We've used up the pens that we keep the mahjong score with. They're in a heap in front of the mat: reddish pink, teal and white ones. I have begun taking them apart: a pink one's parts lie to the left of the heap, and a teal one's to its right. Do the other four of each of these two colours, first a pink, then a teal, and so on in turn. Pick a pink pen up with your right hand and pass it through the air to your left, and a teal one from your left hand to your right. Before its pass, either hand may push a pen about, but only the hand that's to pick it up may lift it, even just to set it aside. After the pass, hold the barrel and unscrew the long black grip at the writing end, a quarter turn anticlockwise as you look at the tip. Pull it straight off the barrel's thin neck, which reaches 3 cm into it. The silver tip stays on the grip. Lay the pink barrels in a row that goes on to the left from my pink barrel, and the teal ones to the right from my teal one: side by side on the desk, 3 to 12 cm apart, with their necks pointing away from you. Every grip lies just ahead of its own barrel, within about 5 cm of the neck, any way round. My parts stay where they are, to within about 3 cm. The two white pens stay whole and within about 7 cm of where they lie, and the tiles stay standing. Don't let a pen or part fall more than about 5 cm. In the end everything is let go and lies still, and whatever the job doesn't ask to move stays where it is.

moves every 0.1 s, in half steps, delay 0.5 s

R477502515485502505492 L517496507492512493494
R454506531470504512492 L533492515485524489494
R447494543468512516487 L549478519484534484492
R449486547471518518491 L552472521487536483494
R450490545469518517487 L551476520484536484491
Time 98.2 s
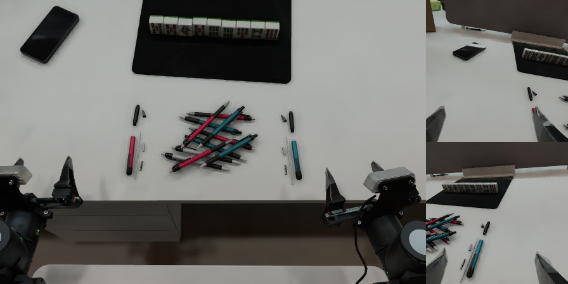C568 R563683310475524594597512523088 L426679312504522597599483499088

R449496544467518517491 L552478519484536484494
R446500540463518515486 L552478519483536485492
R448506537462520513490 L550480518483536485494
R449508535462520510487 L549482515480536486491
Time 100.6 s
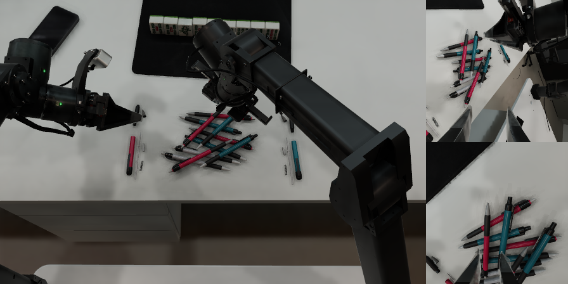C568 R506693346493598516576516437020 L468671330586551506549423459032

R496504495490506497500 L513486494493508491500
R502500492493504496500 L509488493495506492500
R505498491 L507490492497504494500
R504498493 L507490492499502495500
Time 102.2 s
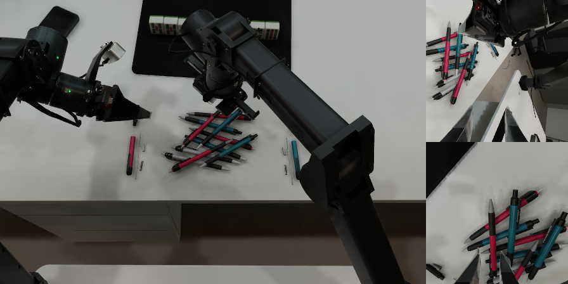C568 R503695347496600506572507431020 L472669330588548494542418461031

R501544514 L509506501
R498538511 L510506499
R499530506 L508504498
R500522504 L508506498
R500512504502498501480 L509506501
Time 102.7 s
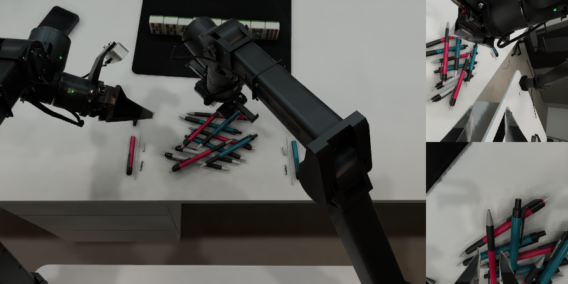C568 R504705349497600505571506430020 L474669330588548494542418460031

R500506504502498501480 L509506501
R501486503500498500491 L509506501
R502466501500498500492 L507506500
R503458499500498500492 L509506501
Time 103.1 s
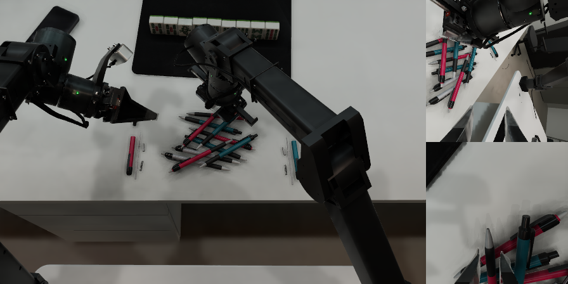C568 R504709350496600506571507430020 L475670329588547494541418460031

R504460498 L509508501
R500460496510500511492 L509508501
R498460492522500522492 L507506500
R490456497531500530492 L507506500
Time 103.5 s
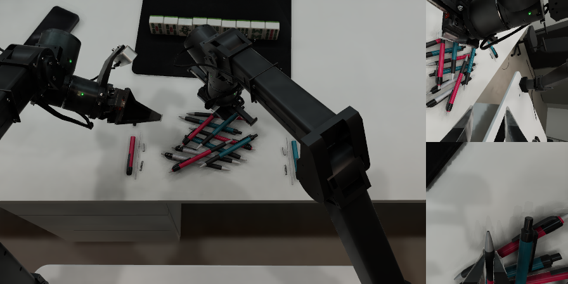C568 R504707350496600506571507430010 L477671329588547494541418461031

R483452506535500535492 L508508502
R481454505534500536492 L508508502
R481456501533500535492 L506510501
R481454501533500535492 L506510501
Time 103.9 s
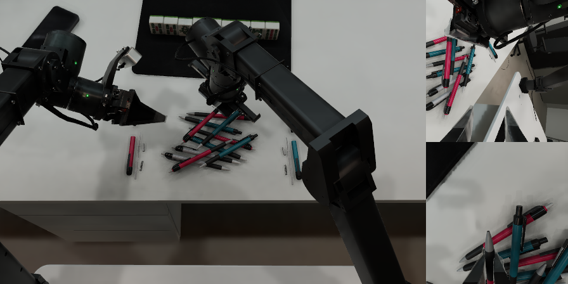C568 R505701348493599509571512430010 L479672329588547494541418461031

R481454501533500535492 L506510501
R481454496534498536492 L508510502
R480454495534498536492 L508510502
R479454492534498536492 L508510502
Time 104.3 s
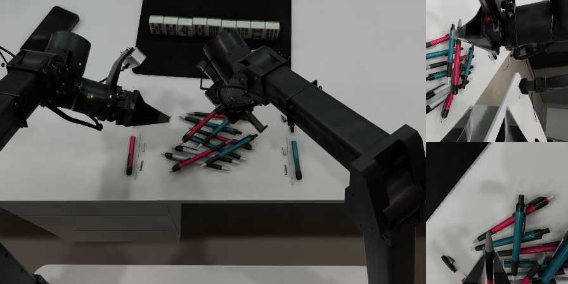C568 R504694346475592529566538435010 L480672329588547493541418461031

R480454491534498536492 L506512501
R481456489534500534492 L505512503
R482458492528500531492 L503510502
R484462495524498526492 L502508504
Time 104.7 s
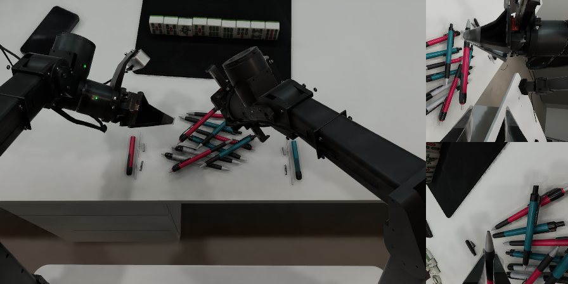C568 R503689344459579545556561444010 L482673329588546493540417461031

R490472501518500517492 L501508503
R489474498515498514492 L501508503
R490476494516498516492 L501510503
R491474492518500517492 L501510503
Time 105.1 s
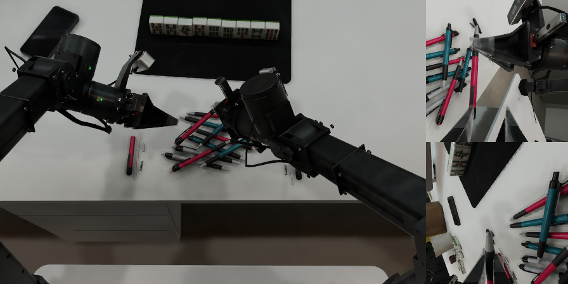C568 R501684340445561558542579456010 L484674328589546493540417461031

R491474492518500517492 L501508503
R491472495516500516492 L501508503
R496476500512500512492 L500508504
R496480502509500508492 L498508503
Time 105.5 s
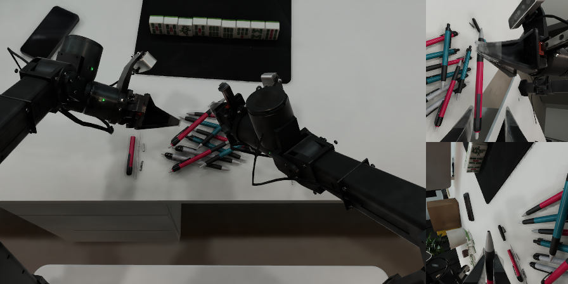C568 R500682339441552562536585462010 L484674328588546493540417461031

R497484505507500504492 L498506503
R498486503505500503492 L498506503
R498488503505498503492 L498504503
R496488502505498503492 L499504502
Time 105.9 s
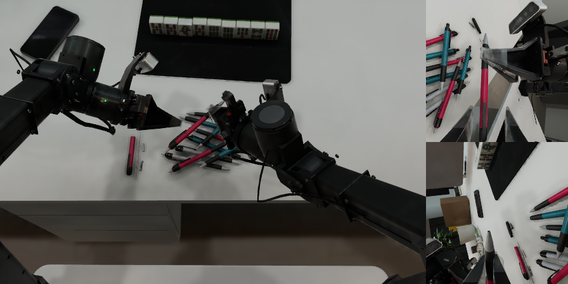C568 R500680337438545564531589467010 L485674328588546493540417461031

R496488502 L497502501
R497492501
R498496499
hold
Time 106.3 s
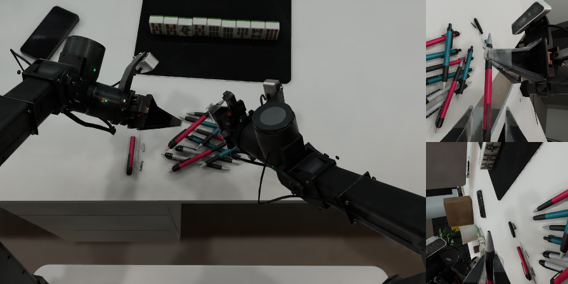C568 R500680337438544565530590468010 L485675329588547494542418461031

hold
hold
hold
hold
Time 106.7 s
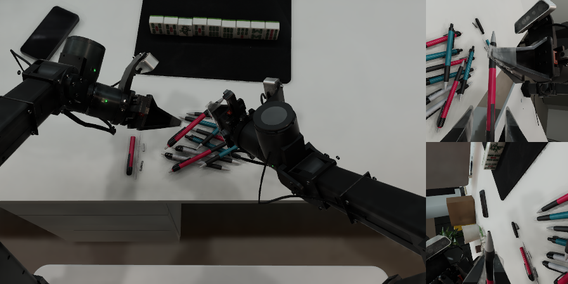C568 R499678338437543565530590469010 L485675329588548494542418461031

hold
L525508501501500498492
L550516502501502498492
L544512500500502500495
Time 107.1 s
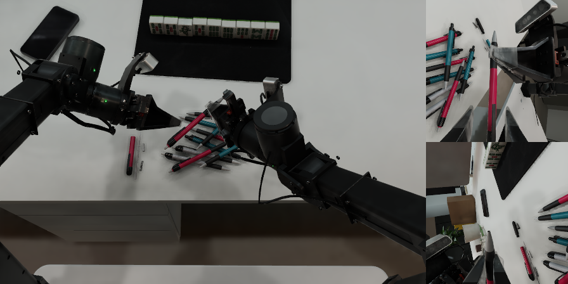C568 R499678338437542565530591470010 L484675329588548494542418461031

L524512503498498499494
L515514502497498501495
L510510503497498501478
L506506501498500499480
L504502500498500499491
L504500500498500499491
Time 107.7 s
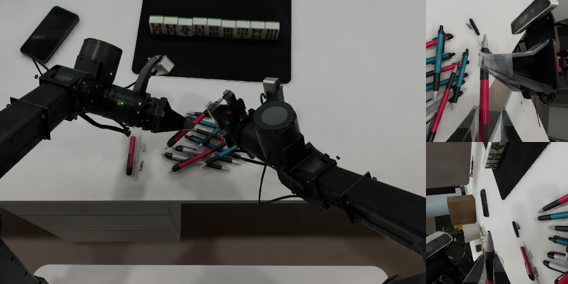C568 R499678338437542565530591470010 L491677329588547494541418460021

L504502500498500499491
R500500500500500500514 L504502500
R500500500500500500514 L504500500
R500500500500500500511
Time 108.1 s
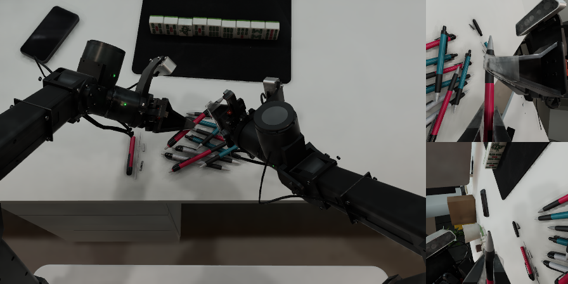C568 R499678338437542565529591470010 L492678329587548494542419460010

hold
hold
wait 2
R497498498502486501512 L497500501514504496491
R493496496504472500512 L494504499525508494491
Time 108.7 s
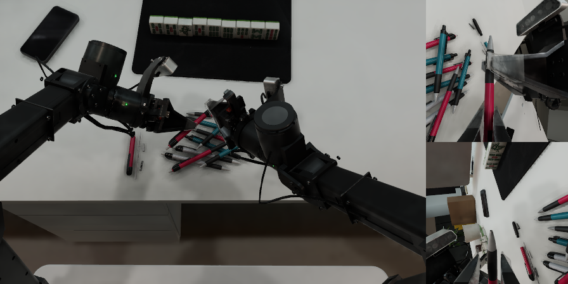C568 R499678338437542565529591470022 L492678329587548494542418461010

R490494494507460500507 L489504498534512494491
R490494494508460498500 L488500500539514493491
R489496491506458494500 L488500500539514493491
R488500488502458492500 L489502498539514493491
R490502485501458491500 L488502500542514492491
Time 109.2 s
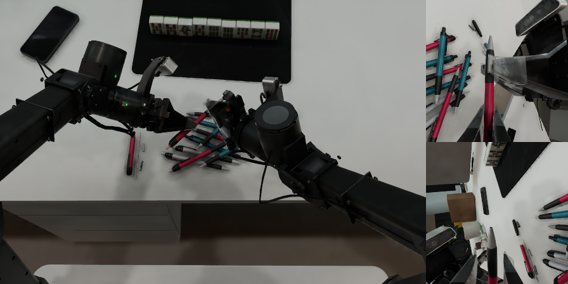C568 R498678337432541560531591473032 L492679329588547495540420455010

R491504483499458490500 L488502500542514492491
R491504483498458487500 L487502499542514492491
R492506482498460487500 L488500497542514492491
R493506477496460486500 L488500497542514492491
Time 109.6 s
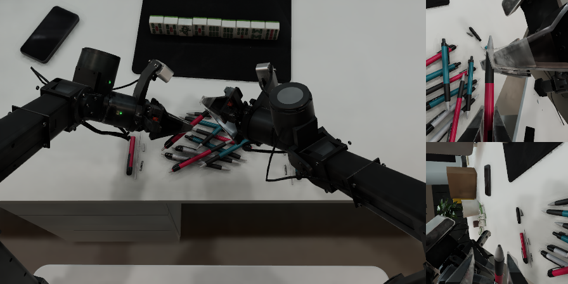C568 R497676337420540544538592486033 L490680329589545498534431436010

R494506478494460487500 L489500498542514492491
R495506476492462486500 L488502500542514492491
R496508475490464485500 L488502500542514492491
R497508477491476488500 L492500498528510496491
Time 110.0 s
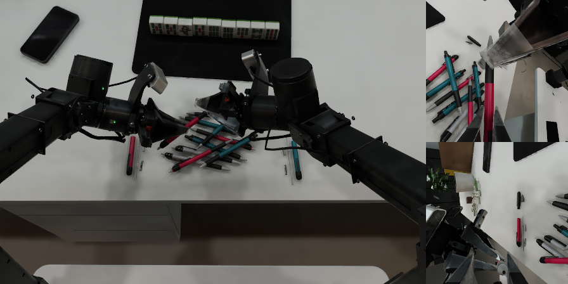C568 R495675335414545523545589497033 L488681329591541501525447419010

R498508476490478489500 L492500498526510495491
R495506476490476489500 L490504497529510494491
R496504479491478492500 L493504496526508495491
R499504481491486495500 L495502497515504497491
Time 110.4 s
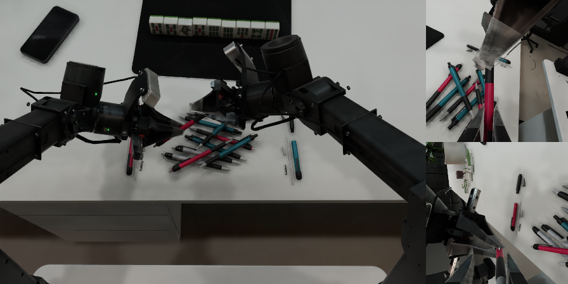C568 R493674333415552502552585506033 L486682329593537503516467407010

R503502488494494499500 L498500499505502499491
R501500491
R500500493
R500500493
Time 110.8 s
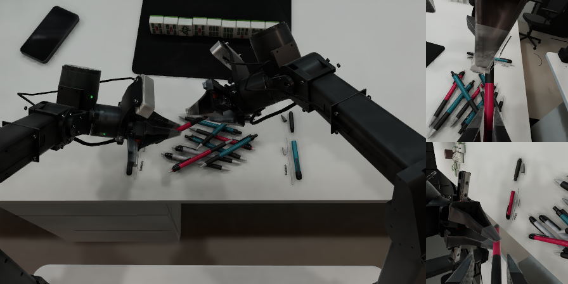C568 R492675331419557490557582510033 L485683328594534504510482402010

R501500494
hold
hold
hold
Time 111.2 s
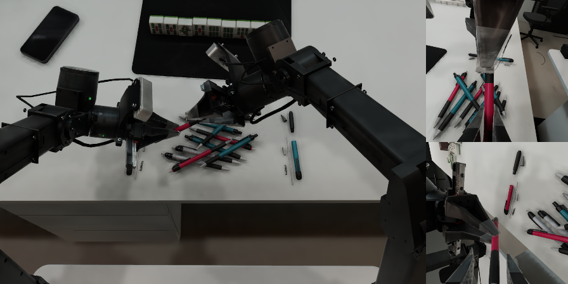C568 R493675330419558488557581511033 L485682328594533504510484402010

hold
R506500501498498499482
R511500502497496498482
R507500500498498499474
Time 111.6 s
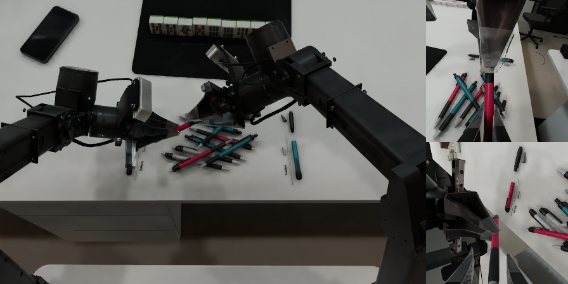C568 R493675329419558487557582510033 L485682328594533504509485402010

R504500498500498500483
R500500500500500500491
R500500500500500500492
R500500500500500500492
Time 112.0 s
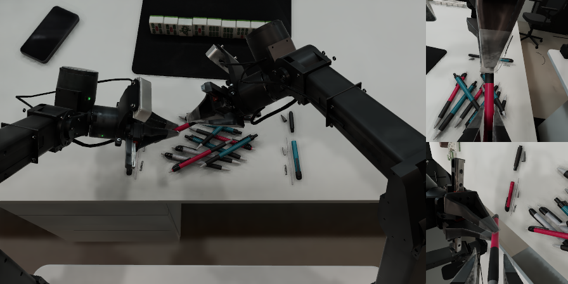C568 R493675329420558485557582510017 L485682328594533504509485402010

R500500500537474508492
R500498500575446514492
R500500500600430519492
R500500500606426521492
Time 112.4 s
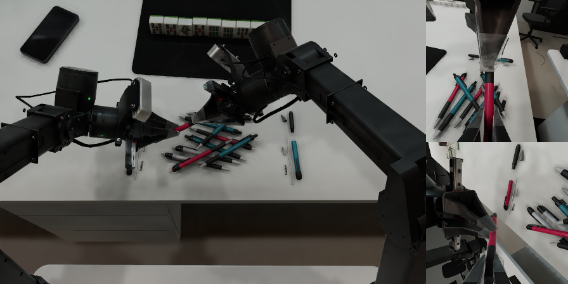C568 R494675329420558484556582513010 L485682328594533504509485402010

R500500500608424522492
R500498500609424520492
R500498500609424520492
R501498498609424520492
R518486501571452514492
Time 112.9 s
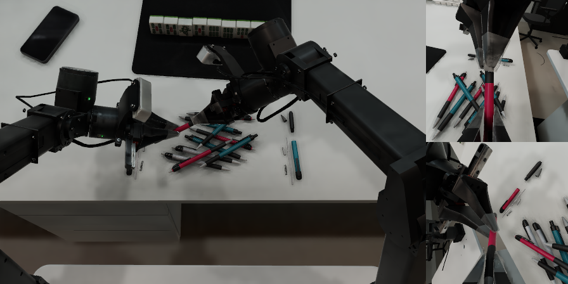C568 R494676329420558484535566567010 L485683328594533504509484402010

R535476504532478505492
R554462506506494501492
R565452508
R545468503
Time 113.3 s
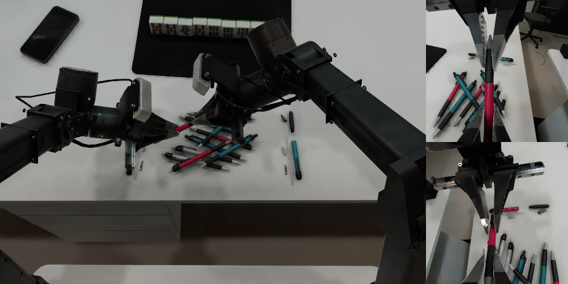C568 R494676330420557484488510599010 L484683328594534504510484402010

R516484496
R499494490
R497494494
R499494495
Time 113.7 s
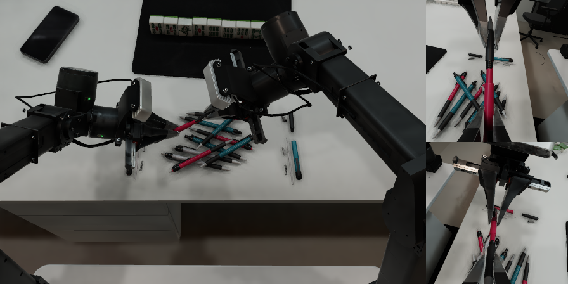C568 R502670332420558484478496597010 L485683328594533504509484402010

R500494496
R499496497
hold
hold
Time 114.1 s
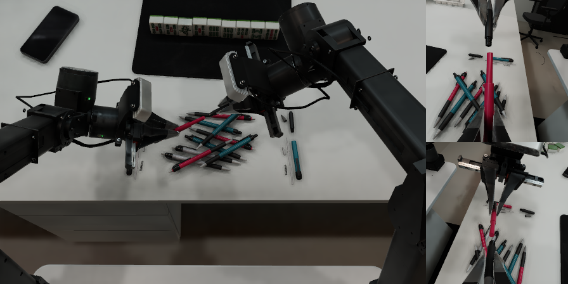C568 R505669332420558484478496597010 L485683328594533504509484402010

hold
R490504501501504498492 L488506497494490510491
R482510503501508498492 L476512497486478520491
R474514508501512498492 L466520499482468527491
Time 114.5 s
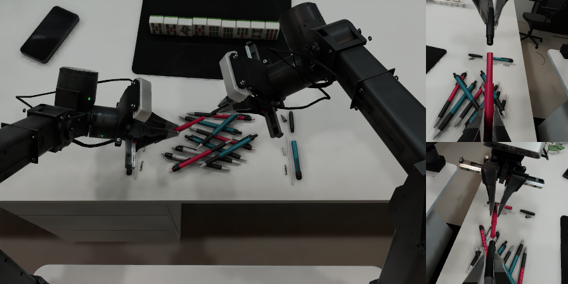C568 R505669332420557484478496597010 L485683328594533504509484402010

R476518514502514497492 L462526501478464529491
R477518515502514497492 L460528502479462527491
R477516515502514497492 L460526502479462527491
R477516515501516498492 L460526502482460527491
R476516516501516498492 L461526500483460525491
R476516516502516497492 L461526500483458525491
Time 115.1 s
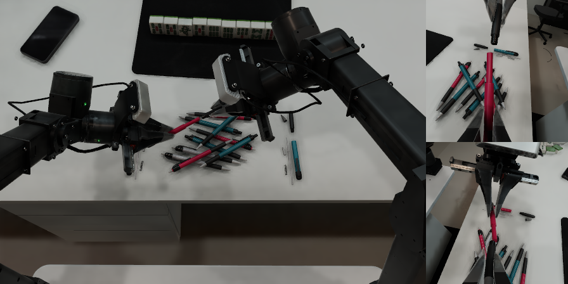C568 R500671332419557488483496598010 L480685327587547515527479406010

R476516516504516498492 L460524502484458523491
R476518516504516498492 L458524501485456521491
R475516518503516499492 L459524499485456521491
R475514518503516499492 L459524499488454521491
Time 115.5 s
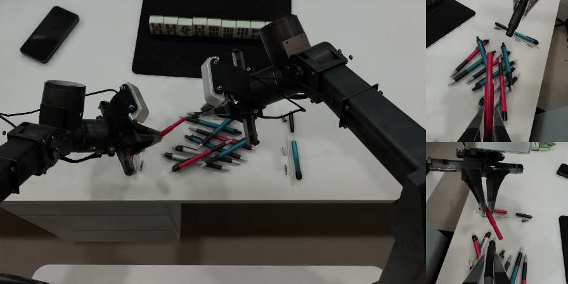C568 R496673332418557493489497599010 L474688327577559526547476415010

R475514518503516499492 L456522500491454520491
R476516516503516499492 L455522501492452521491
R477518519501516498492 L455520501493452519491
R477520519501516498492 L453522500494452518491
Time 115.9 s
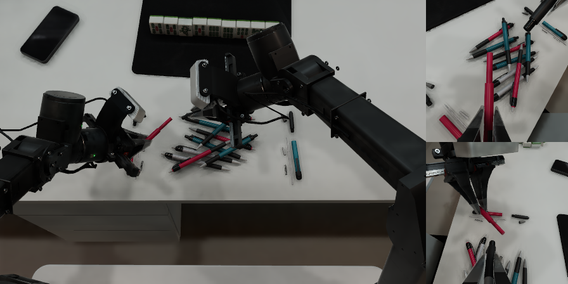C568 R491676333418558499496497600010 L468691326561570537568477431010

R475520518503518499492 L453522500496452519491
R475520518503518499492 L453520500499452518491
R474518520503516499492 L453518500500450516491
R476520521503516499492 L453518500502450517491
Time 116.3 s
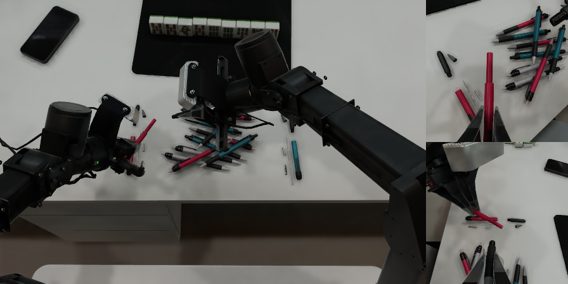C568 R486678334418557505504497600010 L461695325540579547587483454010

R477520519502518501492 L455520501504450516491
R478518517502518501492 L447538499505458515491
R477516519502516501492 L443554499505468512491
R485512517503512499492 L455540501505480508491
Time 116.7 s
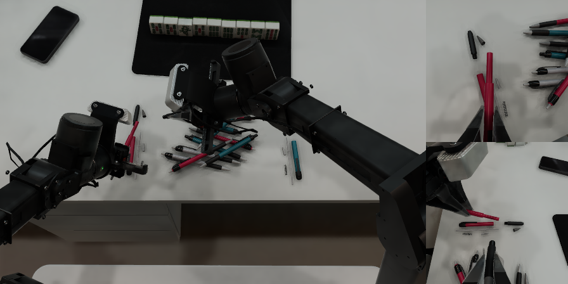C568 R482680335419557510511497599010 L456698324523582552596490475010

R484514519503514499492 L474524508507488504491
R479512520503516502492 L486520512507492504491
R474516520503516502492 L486520508504492505491
R475516518503516502492 L485514505504492505491
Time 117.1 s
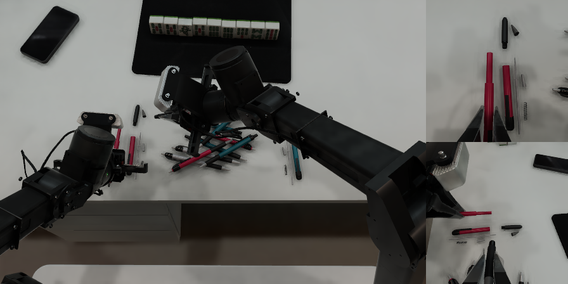C568 R478683336419557516518498598010 L449705322505583555600497496010

R477516519503518502491 L485504505504492505515
R476514521503518502492 L485500505504492505515
R479512520503516502492 L480476486497494505511
R482510519503516502492 L475454467492494505500
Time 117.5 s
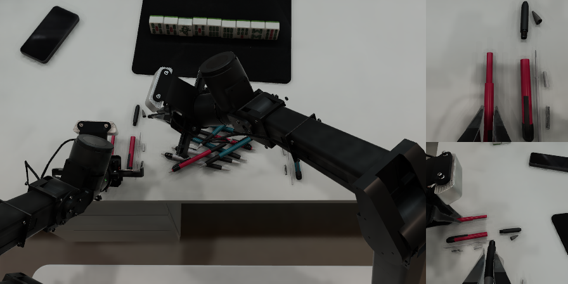C568 R473686337420557521524498597010 L448711322503583556600497498010

R483504520503514502492 L474446454487494506500
R477506524505516503492 L470454445478494506500
R471510525504518505492 L464456439471494506500
R470512524504520505492 L464458439469496505500
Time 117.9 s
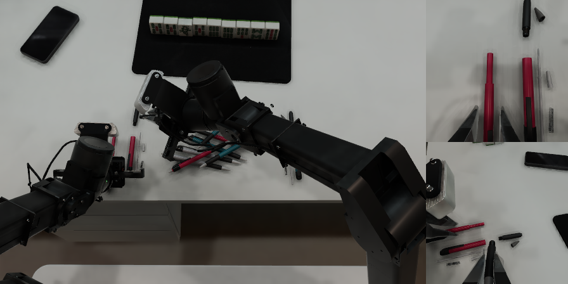C568 R470689337422557525530499595010 L447710322503583556600497499023

R455518529503526506492 L462458438468496507500
R441522537504534509492 L463458437466498506500
R438524535506536510492 L462458438468498507500
R446524536504530509492 L473476459480498507500
